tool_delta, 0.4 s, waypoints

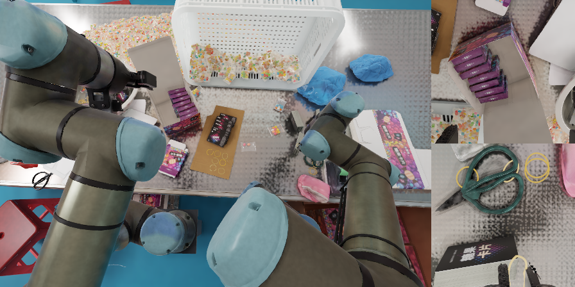R 338 755 288, 0 100 0, -54 0 -84, 15. L -226 435 342, 0 89 46, -100 0 0, 88. Camera 852, -1 93 37, 100 2 0

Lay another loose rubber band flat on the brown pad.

R363601502500500520501
